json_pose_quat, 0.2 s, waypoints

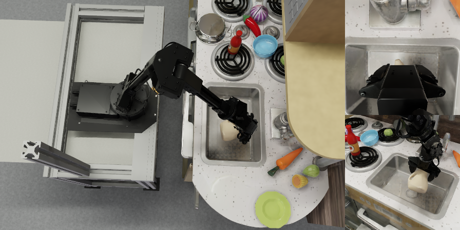R 338 -38 81, 24 15 -96, 6 -99 -14, 49. Camera 142 -277 1019, -2 27 -96, 100 8 0
{"arm": {"position": [0.338, -0.038, 0.081], "rotation": [0.074, -0.990, -0.024, -0.121], "gripper": 0.049}}

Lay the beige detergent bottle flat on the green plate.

{"arm": {"position": [0.347, -0.050, 0.053], "rotation": [0.069, -0.989, -0.016, -0.126], "gripper": 0.044}}
